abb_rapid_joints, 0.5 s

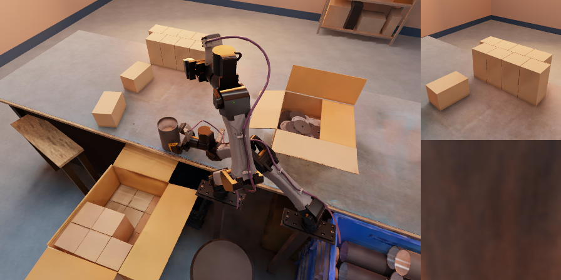R joints 71 157 111 40 -19 -2, 174 497 67, -1 100 -9, 100 1 1, 92. L joints 39 57 113 -61 -2 0, 156 321 551, 76 65 -9, 65 -76 0, 93. Camera -488 50 975, 60 23 -77, 36 -93 0
T_ROB_R: MoveAbsJ [71.2,156.5,111.4,39.8,-19.2,-2.4], vmax, fine, tool0;
T_ROB_R: g_MoveTo 91.9;
T_ROB_L: MoveAbsJ [38.7,57.5,113.4,-60.9,-1.6,-0.3], vmax, fine, tool0;
T_ROB_L: g_MoveTo 92.5;

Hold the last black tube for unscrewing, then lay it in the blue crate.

T_ROB_R: MoveAbsJ [71.9,160.0,119.4,33.0,-18.1,-2.4], vmax, fine, tool0;
T_ROB_R: g_MoveTo 92.6;
T_ROB_L: g_MoveTo 93.0;
